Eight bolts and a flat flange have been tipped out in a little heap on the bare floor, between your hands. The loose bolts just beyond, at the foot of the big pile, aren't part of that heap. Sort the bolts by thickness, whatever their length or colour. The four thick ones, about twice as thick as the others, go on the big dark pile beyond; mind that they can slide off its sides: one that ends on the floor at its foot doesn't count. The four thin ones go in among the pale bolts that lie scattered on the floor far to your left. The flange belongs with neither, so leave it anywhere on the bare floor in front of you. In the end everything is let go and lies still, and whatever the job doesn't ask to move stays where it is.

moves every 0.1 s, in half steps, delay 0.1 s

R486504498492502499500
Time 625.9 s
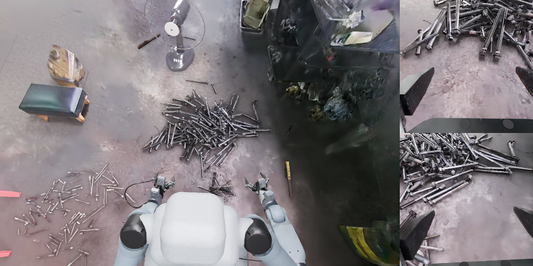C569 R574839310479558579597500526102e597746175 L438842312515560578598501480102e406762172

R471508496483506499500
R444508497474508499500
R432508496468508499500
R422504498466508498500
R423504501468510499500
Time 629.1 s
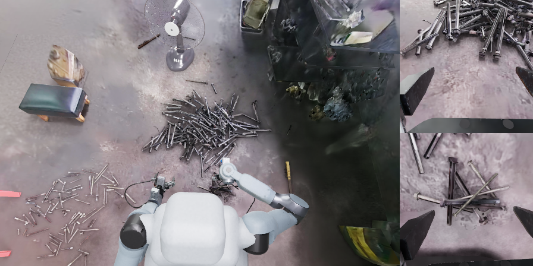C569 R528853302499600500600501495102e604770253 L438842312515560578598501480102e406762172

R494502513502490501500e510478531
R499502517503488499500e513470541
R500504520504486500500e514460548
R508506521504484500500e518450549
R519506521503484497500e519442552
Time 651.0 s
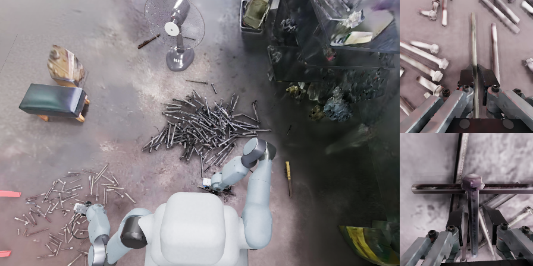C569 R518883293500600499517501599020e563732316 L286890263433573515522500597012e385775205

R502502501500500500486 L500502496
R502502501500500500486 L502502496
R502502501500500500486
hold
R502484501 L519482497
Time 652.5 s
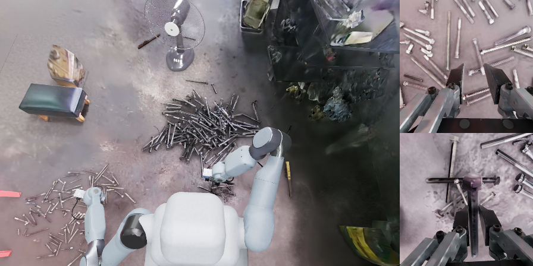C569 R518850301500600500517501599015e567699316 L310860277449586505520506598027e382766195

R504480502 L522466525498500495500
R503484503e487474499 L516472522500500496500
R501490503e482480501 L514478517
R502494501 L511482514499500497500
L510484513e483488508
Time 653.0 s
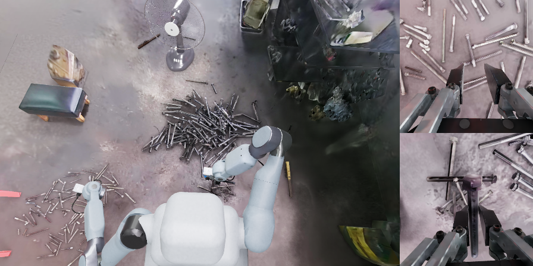C569 R518847302500600500517500599015e565694316 L315853281453588503520507598027e381766196

L507486514499500497500e482484505
L508488508
L510490507499502497500
L511490509
L506492507
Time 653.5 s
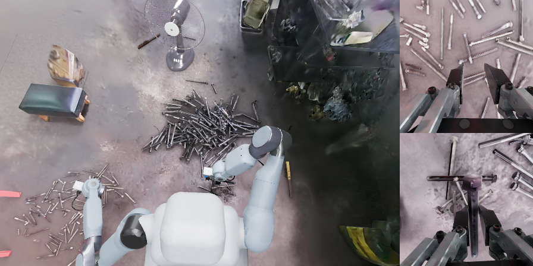C569 R518846301500600499517501599015e565694316 L317850283454589502520508598027e378765198

L503496503e490490502
Le490490502
hold
hold
hold
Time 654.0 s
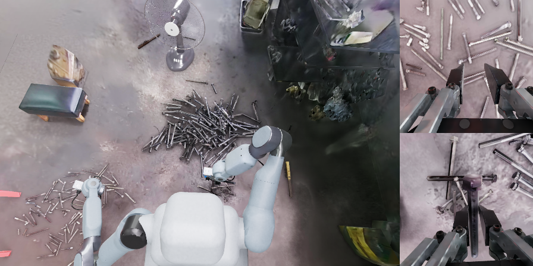C569 R518846301500600499517501599015e565693316 L317849284454589502520508598027e377763198

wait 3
R499500502e497500501
R499502508502498501490e497502501
R496502520506496501490e499502502
R494504533510492502490e500504500
R492506542512490503490e499504502
R489506550512488503490e499504502
R490506557514486502490e497504501
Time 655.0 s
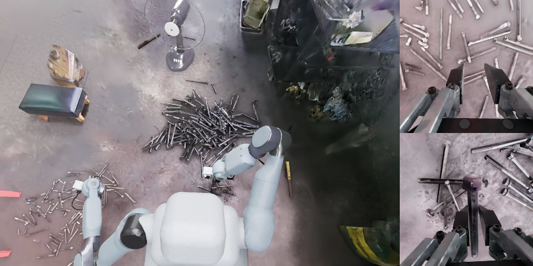C569 R517847307498600505511495599015e564694316 L317849284454589503521508598027e377763198

R487504564518484504490e497504501
R482502571520480504490e499504502
R481500577522478505490e499504502
R480498581522478505490e497506501
R479496583523476503490e497506501
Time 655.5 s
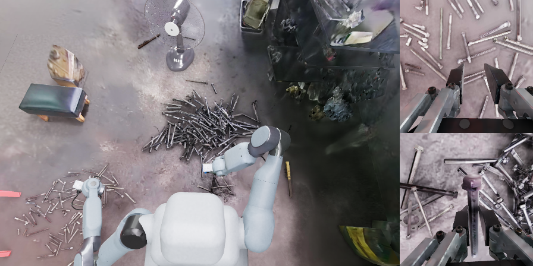C569 R513847324492598521494479597015e564695316 L317849284454589503521508598027e377763198

R475494587525472502490e497508503
R470490587527470503490e497508503
R470488587527470503490e497508503
R468484588527468503490e497506503
R466480588530466502490e497508503
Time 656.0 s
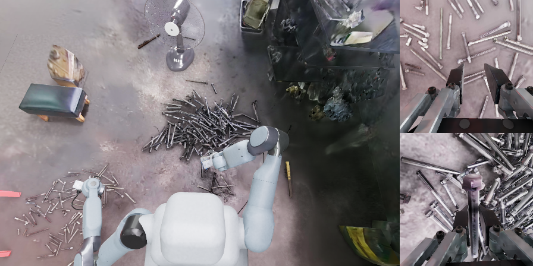C569 R505844344482591538469458585015e563696317 L317849284454589503521508598027e377763198

R465478585530464500490e497508503
R463476580529462499490e497508503
R460474576529462498490e497508503
R462472571530460496490e497508503
R461474564530458496490e497510503
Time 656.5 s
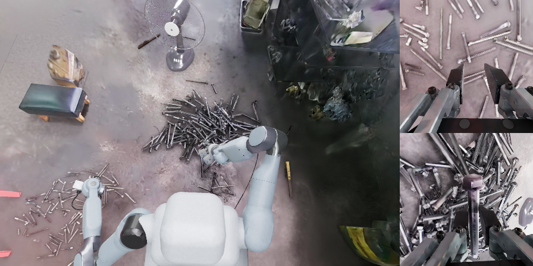C569 R495838363466579551444440556015e562697317 L317849284454589503521508598027e377763198

R463474558531458494490e497510503
R466476553530458491490e495510502
R465478546528456491490e495508502
R471480542529456489490e495510502
R475486537530456487490e495510502
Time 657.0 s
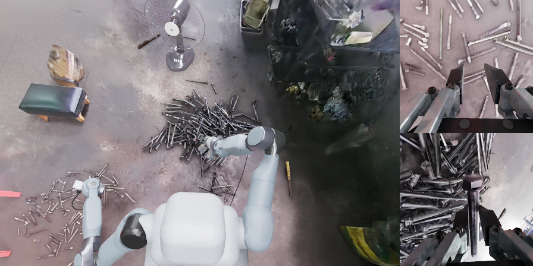C569 R485832374450569553425436513015e561699318 L317849284454589503521508598027e377763198

R477490532528456486490e495510502
R482492527527456483490e495510502
R489494526528456482490e497508503
R495500522528458482490e497510503
R500506520527458479490e495510502
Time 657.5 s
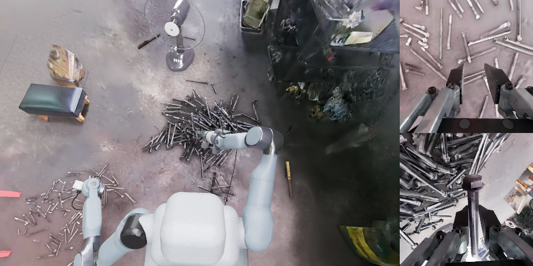C569 R481831379440565546420450465015e560701318 L317849284454589503521508598027e377763198

R506510516525458478490e495510502
R512512518524460476490e495508502
R520516520524460476490e497510501
R523516523524462476490e497510503
R529518524523464473490e497508503
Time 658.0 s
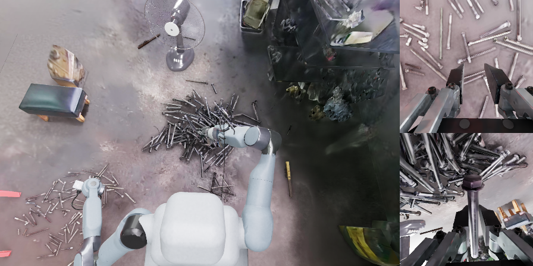C569 R484835381438570536433478429015e559703319 L317849284454589503521508598027e377763198

R532518523521466472490e495508502
R534518526520466474490e495508502
R539518530520468474490e497508501
R544516530520470474490e497508501
R545514533518472473490e497506501
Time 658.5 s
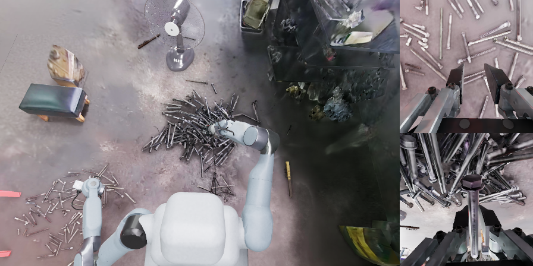C569 R493841385446578531458507410015e558705319 L317849284454589503521508598027e377763198

R544512535518474473490e497506501
R544510535518476475490e497506501
R542508534517476477490e497506501
R544506535514478478490e497508501
R541504536513482480490e497506501
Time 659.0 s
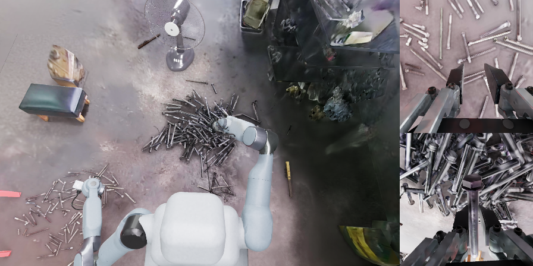C569 R504844392458585532484528405015e557706319 L317849284454589503521508598027e377763198

R538504532513484480490e497506501
R535502529513484481490e497506501
R531500529509486484490e497504501
R527498527508488486490e497504501
R523498523507490488490e500504500
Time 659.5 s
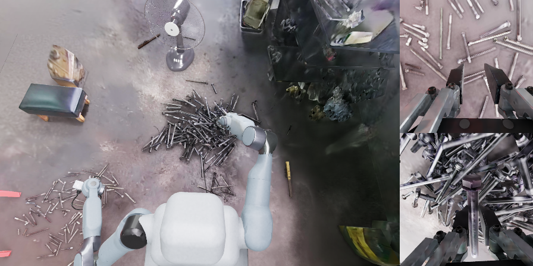C569 R513845399467588534504538407015e556707319 L317849284454589503521508598027e377763198

R519500517506494492490e500502500
R513498515505496493490e500502500
R509498510504496495490e500502500
R503498508e500502500
R499496506
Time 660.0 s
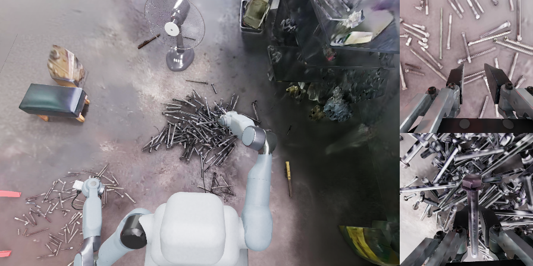C569 R517845401471589536511540409015e556708320 L317849284454589503521508598027e377763198

R499498506
R498498504
R498498504
R498498504
R498498504
R498498504
R498498504
R498498504
R498498504
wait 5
L517496527500508500500e492496509
L563488589503532499500e471486526
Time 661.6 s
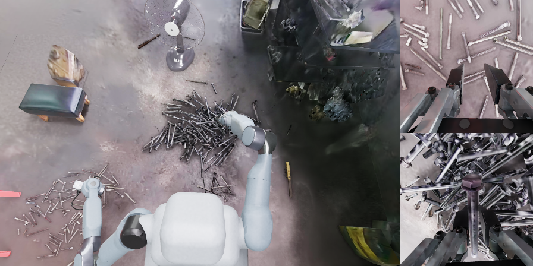C569 R517845402471588537511541409015e556708320 L318849285454589503521508597027e376762199

L630478651503560499500e451472546
L690476664503580499500e439460558
L719482634500584496500e440452561
L702492578496572494500e452456553
L635496535497546497500e469470536
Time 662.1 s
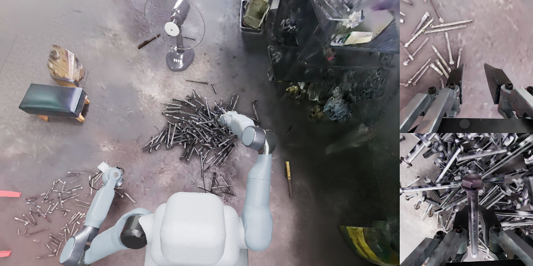C569 R517845402471588537511541409015e556708320 L355845316465589527569506572027e365755209

L560500509498520499500e488488517
L514500502
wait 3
L502500501e502502501
L514506504499502497500e503506503
L534516508501506494500e504512506
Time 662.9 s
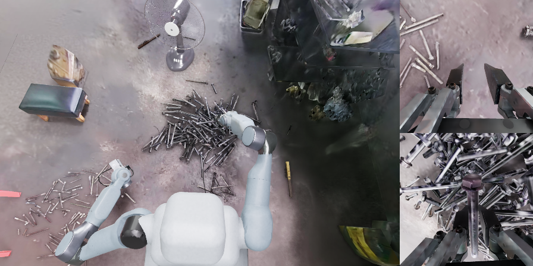C569 R517845402471588537511541409015e556708320 L368844319470590531579506561027e362752214

L553524513501510492500e507520510
L570532515501512492500e511526516
L589534522502516490500e512532523
L609536526502520486500e515536526
L627536530503522484500e517540531
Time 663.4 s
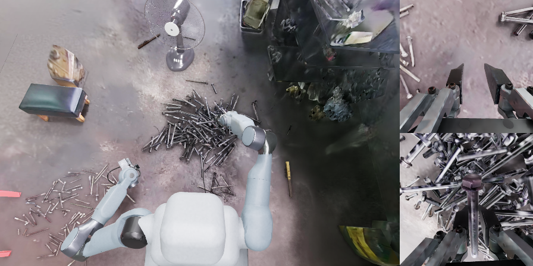C569 R517845402471588537511541409015e556708320 L384851323480591535586499551027e364758218

L641534532505526485500e520542539
L660530533505532483500e521542546
L675524529505536483500e522544554
L685516527507538484500e526542560
L697508519508542482500e527540567
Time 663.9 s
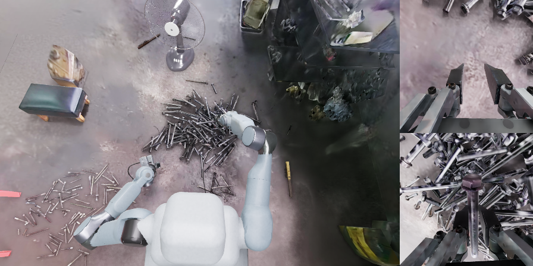C569 R517845402471588537511541409015e556708320 L422857331504591542595484527027e369768229

L703500511509546484500e529536574
L702492502511548485500e530532581
L704484487510550487500e532526586
L693482474511554490500e534520591
L685478461512556492500e532512595
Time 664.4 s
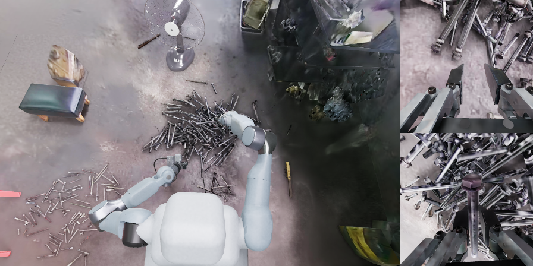C569 R517845402471588537511541409015e556708320 L473855332533584543594471484027e376775247

L667482449513556495500e534504596
L650484437514558498500e533496598
L625492429513558501500e534488596
L601500424513556506500e535480594
L578506423514554508500e534474591
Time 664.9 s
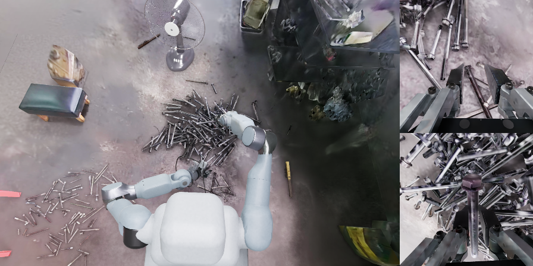C569 R517845402471588537511541409015e556708320 L508851319553579531576471442027e384776268

L554516423513554510500e532468586
L531524429512552512500e530462581
L510530439513546515500e529460574
L491534446513542515500e527458567
L479536454511540516500e524458559
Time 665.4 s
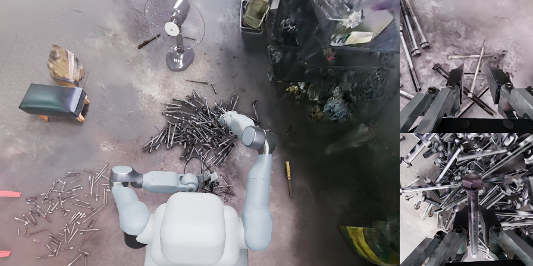C569 R517845402471588537511541409015e556708320 L521855300557581514541487410027e392767290

L470536465510534517500e523460552
L467532477511530516500e522462545
L464528482508526512500e517466536
L465526489506520511500e514472528
L476518496505512509500e511480520
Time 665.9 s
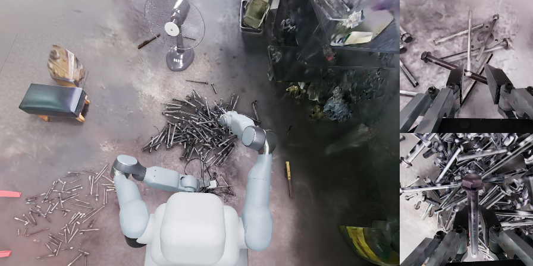C569 R517845402471588537511541409015e556708320 L514863292549587506516498401027e396758301

L486510498502508505500e508490512
L493504501e504496506
hold
hold
hold
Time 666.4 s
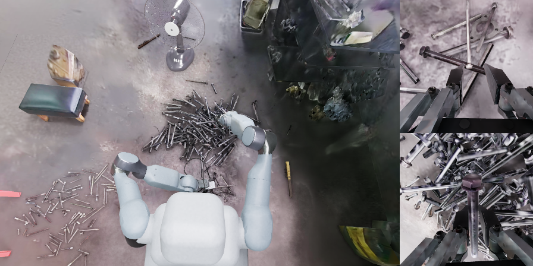C569 R517845402471588537511541409015e556708320 L511864291547588505511499401027e398755304

hold
R494514508 L514526504500500509491
R487528519 L527550508500498515491
R481538522 L538560512500498515493e594518530
R483538523e499566497 L532566516497498516500e597508532
R490538517e509562495 L523562521502500510500
R496536514 L515558515
